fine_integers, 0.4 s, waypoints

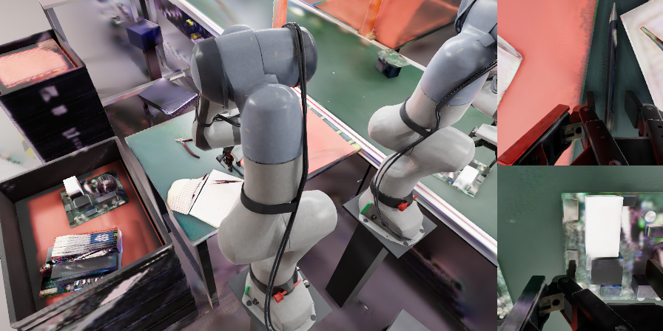R -84 -594 103, 1 -1 -100, 98 21 1, 73. L 426 77 15, -1 0 -100, -13 99 0, 36. Camera -248 475 940, 53 -37 -76, -56 -83 0
-8431,-59389,10294,19650,24276,-38,7326,42569,7691,1457,1977,-31256,32,3587

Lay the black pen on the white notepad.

-8570,-59444,10087,19681,24448,0,7329,42569,7690,1457,1960,-31249,12,3552
